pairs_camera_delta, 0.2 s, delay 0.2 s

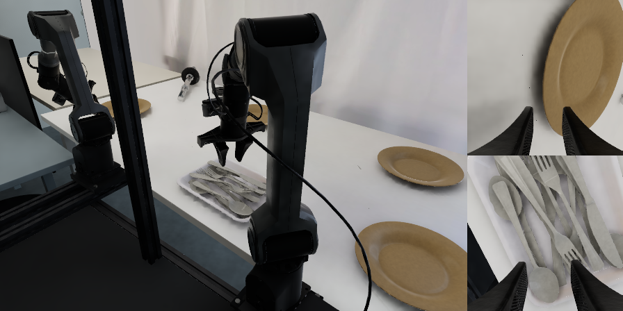R -8 4 765, -7 78 62, 89 -24 40, 37. L -524 -175 1219, 28 31 91, 32 -92 22, 25. Camera 510, 0 -87 -49

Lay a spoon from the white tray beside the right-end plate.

R: position x=-11 y=+31 z=+1 rotation rx=-6.6 ry=-14.3 rz=-8.5 grip=+1 | L: position x=+56 y=-3 z=-40 rotation rx=+0.0 ry=+7.5 rz=+9.9 grip=+1
